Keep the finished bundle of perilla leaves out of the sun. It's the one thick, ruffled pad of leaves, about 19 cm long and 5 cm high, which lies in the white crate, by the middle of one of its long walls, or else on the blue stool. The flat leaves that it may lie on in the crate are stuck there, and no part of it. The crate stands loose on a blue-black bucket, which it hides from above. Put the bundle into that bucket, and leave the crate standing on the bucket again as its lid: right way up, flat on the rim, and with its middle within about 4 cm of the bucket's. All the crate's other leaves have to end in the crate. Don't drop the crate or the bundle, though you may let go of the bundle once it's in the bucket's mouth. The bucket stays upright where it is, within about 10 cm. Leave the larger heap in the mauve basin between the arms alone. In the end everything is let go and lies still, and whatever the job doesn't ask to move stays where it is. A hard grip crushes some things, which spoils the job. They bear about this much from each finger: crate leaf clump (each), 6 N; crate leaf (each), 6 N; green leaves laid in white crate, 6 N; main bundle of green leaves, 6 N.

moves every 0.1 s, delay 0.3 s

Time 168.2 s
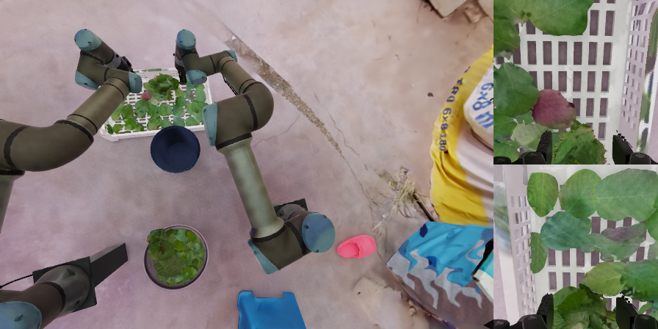C578 R457768404479598504518508402055 L402767394518598511481493598055

hold
R499506500 L501506501
R499512500 L502512501
R499518500 L502517500
R499520499 L502520498
R499519500 L501519499
R499519500 L501520500
R499519499 L501520500
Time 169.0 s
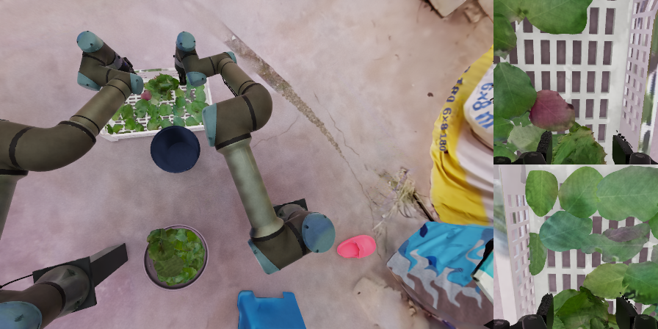C578 R457771404479598504518508402055 L403770394518598511481492598055

R499519498 L502520499
R499519499 L502520499
R499519499 L502519499
R499520499 L502520499
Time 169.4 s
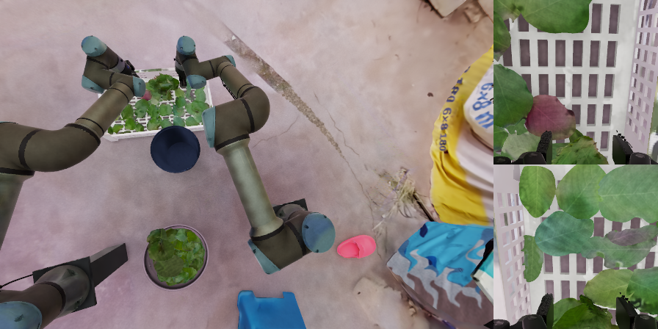C578 R456777404479598504518508402055 L403776395518598511481492598055

R499520498 L502520498
R499519499 L502520498
R494516498 L506516500
R490513497 L510514500
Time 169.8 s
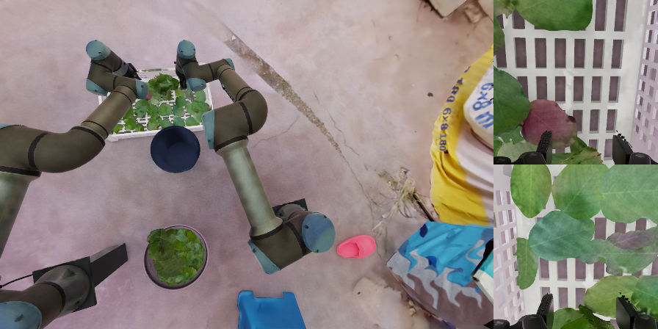C578 R456783404479598504518508402055 L404782395518598511481492598055

R486508496 L514509501
R485505496 L515505501
R484502496 L516502501
R484503496 L517503501
